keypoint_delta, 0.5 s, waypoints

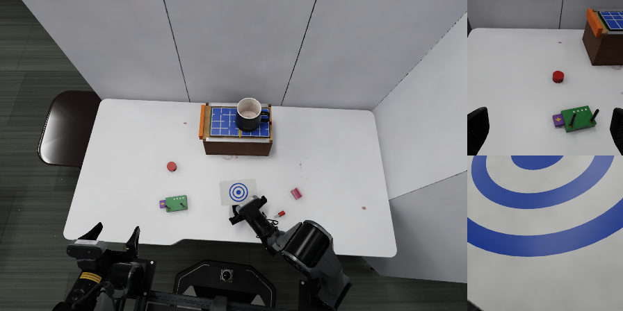R 15 937 221, -51 41 76, 83 1 56, 46. L -311 737 82, 10 49 86, 99 -5 -9, 100. Camera 996, 0 93 38, 100 0 0

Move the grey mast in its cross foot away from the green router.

R500503500538503522461501472
